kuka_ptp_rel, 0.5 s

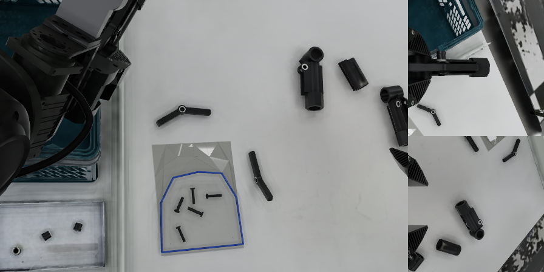R joints -5 -45 10 -99 -5 33 45, 491 -323 133, 50 41 -77, 75 -64 15, 52. L joints -43 34 -29 -102 62 78 17, 568 156 244, 54 -28 -79, -49 -87 -3, 30. Camera 295 193 846, 26 -25 -93, -6 -97 24

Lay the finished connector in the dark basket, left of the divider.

R: PTP_REL {A1 7.48, A2 14.29, A3 -19.34, A4 -5.08, A5 -6.77, A6 17.93, A7 -16.76}
R: GRIP(52.4)
L: PTP_REL {A1 -7.60, A2 -1.26, A3 -8.89, A4 24.20, A5 -4.63, A6 -8.19, A7 -5.55}
L: GRIP(0.1)
